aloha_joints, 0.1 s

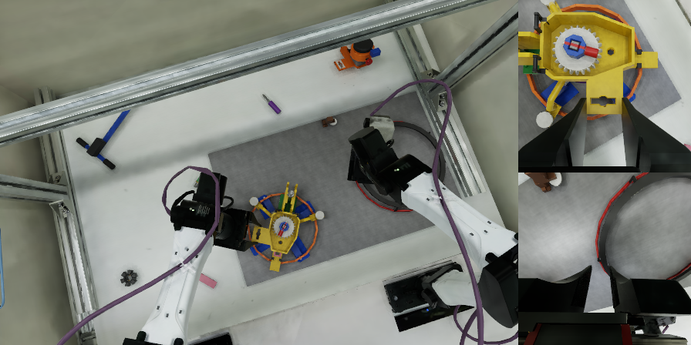R joints 16 97 61 -35 14 35, 331 -233 58, 38 -16 -91, -36 -93 2, 36. L joints -26 106 79 -65 21 -87, 253 80 102, -18 -31 -93, -88 47 1, 37. Camera 233 70 956, 18 -5 -98, -28 -96 0
[-0.458, 1.851, 1.372, -1.136, 0.366, -1.526, 0.43, 0.282, 1.694, 1.069, -0.614, 0.250, 0.603, 0.41]

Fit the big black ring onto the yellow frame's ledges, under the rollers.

[-0.459, 1.844, 1.367, -1.116, 0.355, -1.540, 0.00, 0.259, 1.651, 1.025, -0.520, 0.287, 0.556, 0.42]
